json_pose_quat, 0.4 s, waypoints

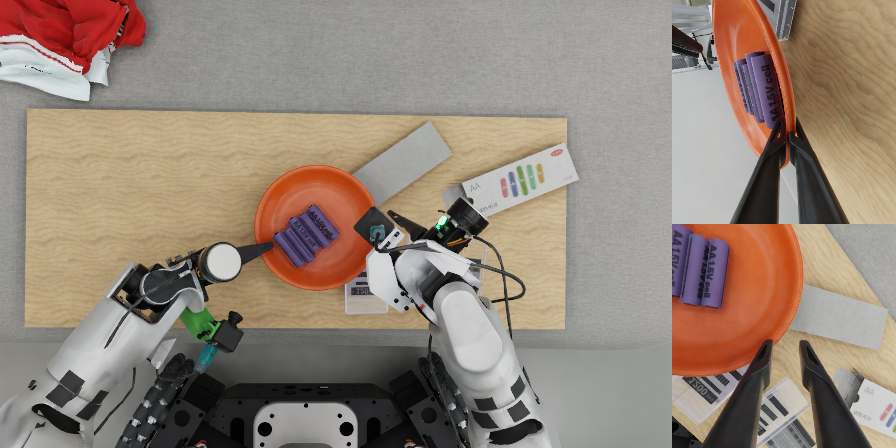R 294 -83 107, 46 33 -83, 76 -62 17, 20. L 251 62 73, 31 -77 -55, -23 50 -83, 4. Camera 287 7 830, 0 -4 -100, 4 -100 4
{"right": {"position": [0.294, -0.083, 0.107], "rotation": [0.047, -0.853, -0.431, -0.291], "gripper": 0.020}, "left": {"position": [0.251, 0.062, 0.073], "rotation": [0.083, -0.177, 0.863, -0.465], "gripper": 0.004}}

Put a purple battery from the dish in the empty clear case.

{"right": {"position": [0.283, -0.022, 0.091], "rotation": [0.106, -0.888, -0.347, -0.282], "gripper": 0.019}, "left": {"position": [0.252, 0.062, 0.073], "rotation": [0.083, -0.178, 0.863, -0.465], "gripper": 0.000}}
